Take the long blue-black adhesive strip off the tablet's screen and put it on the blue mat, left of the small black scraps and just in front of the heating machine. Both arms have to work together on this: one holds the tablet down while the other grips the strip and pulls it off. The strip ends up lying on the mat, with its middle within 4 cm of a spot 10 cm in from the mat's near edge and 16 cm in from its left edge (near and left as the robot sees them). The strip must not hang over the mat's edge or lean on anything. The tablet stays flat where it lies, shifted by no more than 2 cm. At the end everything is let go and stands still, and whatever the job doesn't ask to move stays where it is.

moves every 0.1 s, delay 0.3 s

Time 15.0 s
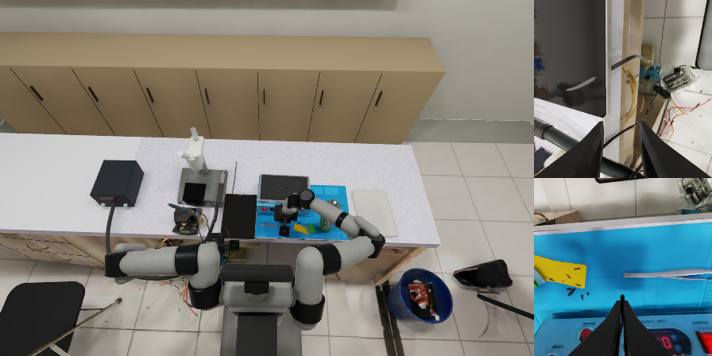C557 R527812389500600500400500509003e588732336 L452819369517588544500544410029e394717314

R497527503 L503495504
R496519501 L503495504
R497512500 L503496504
R498505501 L503496504e503496504
R499502501 L503496504e503495504
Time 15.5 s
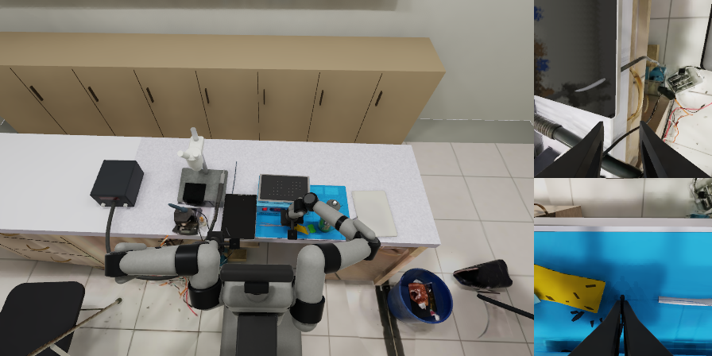C557 R532826391500600499400500504003e587739336 L453818370517588545500546411029e395716315

R500500501 L504494505
L505493506
L504495503
L504496502
L504496502
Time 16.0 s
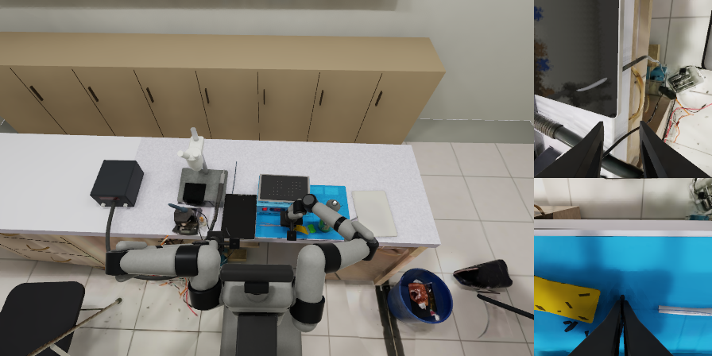C557 R532828391500600499400500504003e586741336 L452818371517587546500546411029e395715316

L503497501
L503497501
L503497501
L503497501
L503498501
L502498501
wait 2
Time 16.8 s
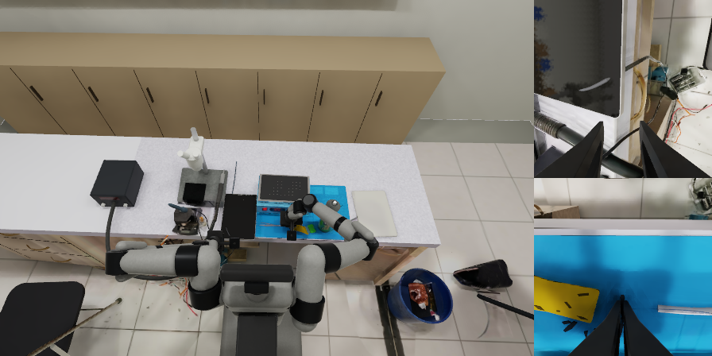C557 R531828391499600499400499504003e586741336 L452818371517587546500547412029e395715316

R500500500500500500514
R500499500500500500511
R500490499500500500513
R499481497500500500505
R500466489500500500521
R501455483501500499519
R503463483501501499521
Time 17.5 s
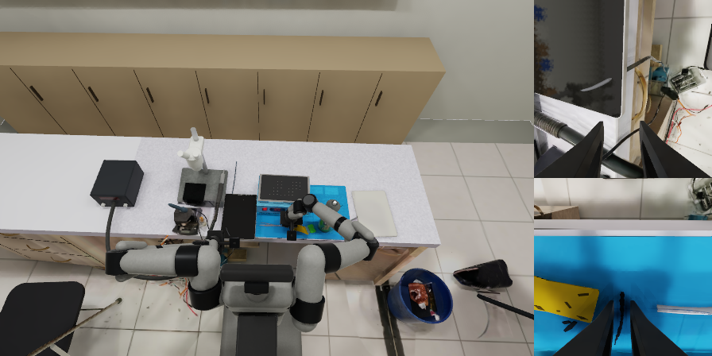C557 R531828391499600499400499504014e586741336 L452818371517587546500547412029e395715316

R504474487500501499512
R503488492499501499507
R501496495
hold
hold
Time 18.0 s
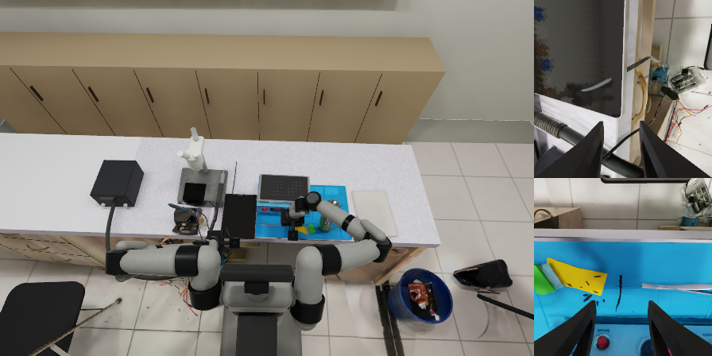C557 R531811385498600500400498503044e592729331 L453818371517587546500547412029e395715316

hold
hold
hold
hold
hold
hold
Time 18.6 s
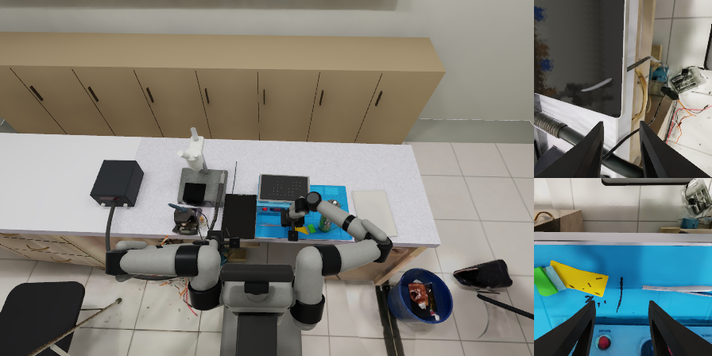C557 R531810384499600500400499503044e592728331 L453818371517587546500547412029e395715316

hold
hold
hold
hold
hold
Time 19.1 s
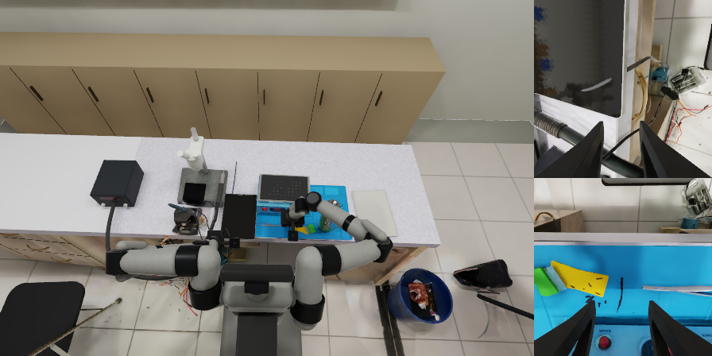C557 R531810384499600499400499504044e592728331 L453818371517587546500547412029e395715316

hold
hold
hold
hold
hold
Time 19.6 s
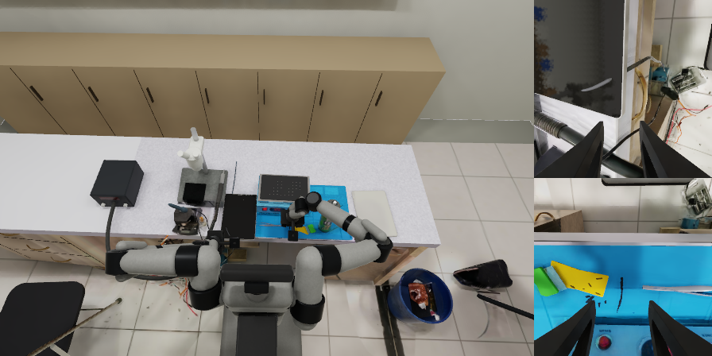C557 R531810384499600499400499504044e592728331 L453818371517587546500547412029e395715316

done
